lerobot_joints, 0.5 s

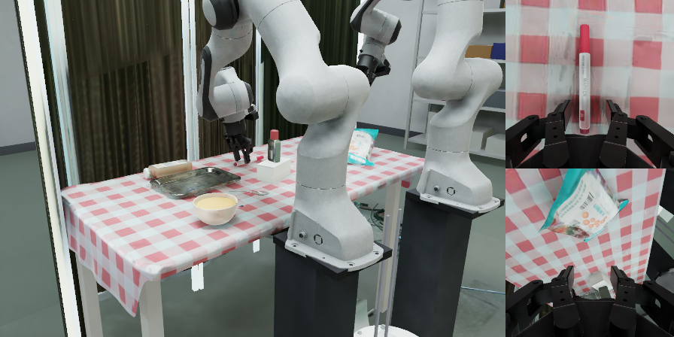R joints -19 7 -8 -120 28 102 18, 462 -369 232, -11 56 -82, -96 15 24, 46. L joints 13 40 -28 -113 8 153 21, 600 54 28, 3 -25 -97, -99 -14 1, 44. Camera -651 904 468, 77 -56 -30, -58 -81 0
{"right_j1.pos": -19.1, "right_j2.pos": 7.4, "right_j3.pos": -8.4, "right_j4.pos": -119.8, "right_j5.pos": 28.3, "right_j6.pos": 101.8, "right_j7.pos": 18.1, "right_grip.pos": 54, "left_j1.pos": 12.9, "left_j2.pos": 39.6, "left_j3.pos": -28.2, "left_j4.pos": -113.2, "left_j5.pos": 7.8, "left_j6.pos": 152.9, "left_j7.pos": 20.9, "left_grip.pos": 51}

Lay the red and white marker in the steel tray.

{"right_j1.pos": -19.1, "right_j2.pos": 7.4, "right_j3.pos": -8.4, "right_j4.pos": -119.8, "right_j5.pos": 28.3, "right_j6.pos": 101.8, "right_j7.pos": 18.1, "right_grip.pos": 55, "left_j1.pos": 12.4, "left_j2.pos": 40.8, "left_j3.pos": -28.0, "left_j4.pos": -112.1, "left_j5.pos": 8.0, "left_j6.pos": 153.3, "left_j7.pos": 20.9, "left_grip.pos": 51}
